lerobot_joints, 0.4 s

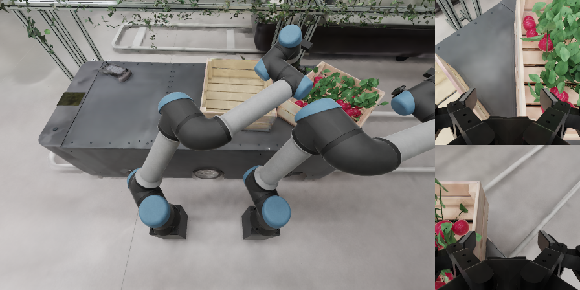R joints -249 -74 78 -125 -77 -21, 436 -851 231, 39 -39 -84, -70 -72 1, 85. L joints -235 -54 47 -118 -84 -9, 625 -368 241, 40 -40 -82, -70 -71 0, 85. Camera -151 9 832, 51 -2 -86, 0 -100 2
{"right_j1.pos": -248.9, "right_j2.pos": -73.9, "right_j3.pos": 77.8, "right_j4.pos": -124.9, "right_j5.pos": -77.0, "right_j6.pos": -21.1, "right_grip.pos": 100, "left_j1.pos": -235.0, "left_j2.pos": -53.6, "left_j3.pos": 47.2, "left_j4.pos": -118.1, "left_j5.pos": -84.2, "left_j6.pos": -9.0, "left_grip.pos": 100}

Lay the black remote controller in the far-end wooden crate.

{"right_j1.pos": -250.8, "right_j2.pos": -73.0, "right_j3.pos": 76.2, "right_j4.pos": -123.7, "right_j5.pos": -76.1, "right_j6.pos": -22.7, "right_grip.pos": 100, "left_j1.pos": -234.1, "left_j2.pos": -56.4, "left_j3.pos": 50.9, "left_j4.pos": -119.2, "left_j5.pos": -84.7, "left_j6.pos": -8.1, "left_grip.pos": 100}
